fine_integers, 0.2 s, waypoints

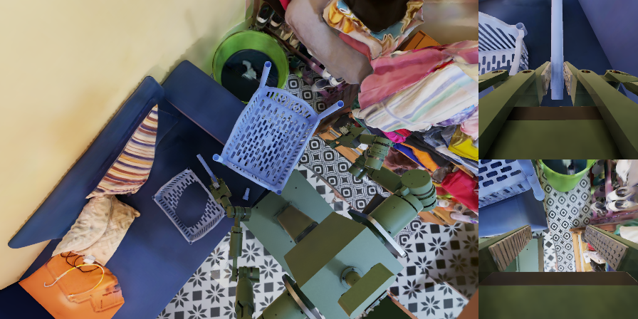R 312 -441 402, 27 -1 -96, 1 -100 2, 85. L 559 197 133, 56 -6 -83, -13 -99 -2, 21. Camera 502 40 1640, 3 -3 -100, -66 -75 0
31154,-44075,40214,30986,227,4279,8520,55939,19656,13285,29751,-1953,9183,2121

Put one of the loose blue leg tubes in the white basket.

31154,-44075,40214,30986,227,4279,8520,54512,23176,17088,29498,-1356,9113,0
